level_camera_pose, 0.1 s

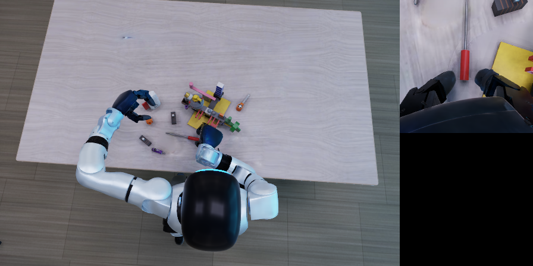R -4 960 205, -44 89 8, 18 0 98, 25, tips -17 73 127, -16 106 125, -51 51 54. L -175 807 272, 74 66 -13, 26 -10 96, 35, tips 4 60 127, 4 104 133, 43 43 56. Camera 996, 0 97 23, 100 0 0
R499740301456589508518500598025t500500500i500500500m500500500 L456702318574566487526490596035t500500500i500500500m500500500

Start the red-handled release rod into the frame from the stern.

R499742300455589509520501598032i500499500 L456702318574566487526490596040i500499500
